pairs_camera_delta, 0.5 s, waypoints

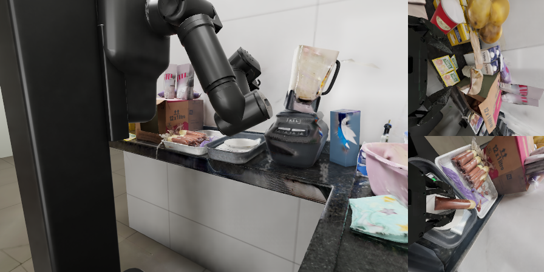R 133 -36 1041, -11 61 78, 98 -6 18, 36. L -518 -148 1318, 75 48 46, 44 17 -88, 95. Camera 299, 0 -98 -21

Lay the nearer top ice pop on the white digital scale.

R: position x=+37 y=+50 z=-7 rotation rx=-2.3 ry=+8.1 rz=+2.2 grip=-36
